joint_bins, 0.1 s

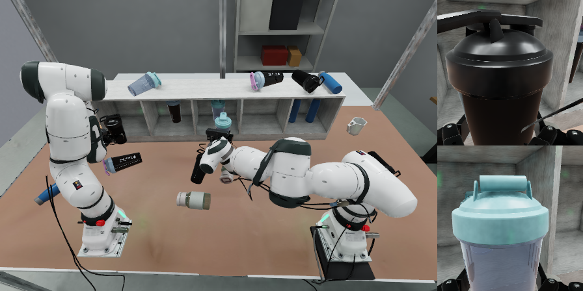R joints 108 67 -56 -98 -51 138 133, 513 -1 150, 96 -23 -15, -23 -97 1, 77. L joints -45 21 70 -162 -136 97 158, 488 620 159, 93 -29 -24, -30 -96 0, 77. Camera -441 -3 967, 71 2 -70, 2 -100 -1

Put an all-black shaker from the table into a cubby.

128 128 128 128 128 128 128 105 127 129 128 128 127 127 127 108
